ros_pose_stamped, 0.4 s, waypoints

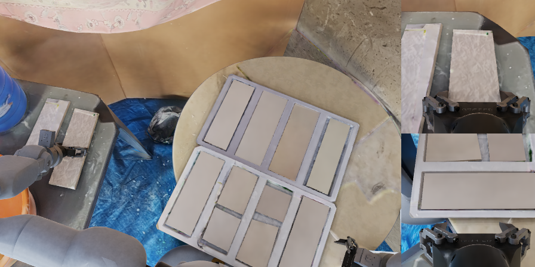R 272 -293 102, 1 34 -94, 100 -1 1, 102. L 270 693 16, 46 14 -88, 25 -97 -2, 99. Camera 73 68 1261, 33 15 -93, 42 -91 0
right_pose: {position: {x: 0.2720, y: -0.2929, z: 0.1017}, orientation: {x: -0.699, y: -0.694, z: -0.126, w: 0.120}}
right_gripper: {position: 0.1018}
left_pose: {position: {x: 0.2700, y: 0.6931, z: 0.0158}, orientation: {x: -0.961, y: -0.121, z: -0.246, w: 0.039}}
left_gripper: {position: 0.0985}

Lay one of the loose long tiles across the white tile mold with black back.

right_pose: {position: {x: 0.2722, y: -0.2930, z: 0.1015}, orientation: {x: -0.699, y: -0.694, z: -0.126, w: 0.120}}
left_pose: {position: {x: 0.3339, y: 0.5893, z: 0.1118}, orientation: {x: -0.965, y: 0.053, z: -0.257, w: -0.015}}
left_gripper: {position: 0.0819}
